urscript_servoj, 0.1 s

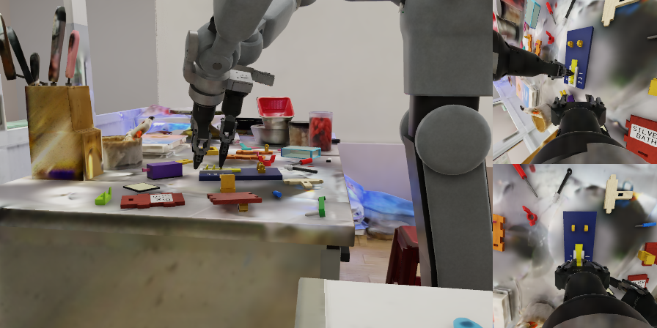R joints -154 -79 88 83 -23 24 -50, 510 0 36, 18 4 -98, -23 97 0, 16. L joints 151 52 -76 -89 7 -10 15, 558 66 58, 29 -49 -82, -29 77 -57, 57. Camera 256 1110 236, 17 -97 -18, -99 -17 0
servoj([-2.6930, -1.3762, 1.5391, 1.4502, -0.4084, 0.4161, -0.8686]) # right
rq_move(216) # right
servoj([2.6286, 0.9096, -1.3291, -1.5557, 0.1211, -0.1714, 0.2675]) # left
rq_move(112) # left

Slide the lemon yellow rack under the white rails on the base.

servoj([-2.6950, -1.3815, 1.5404, 1.4341, -0.4077, 0.4252, -0.8657]) # right
rq_move(226) # right
rq_move(109) # left
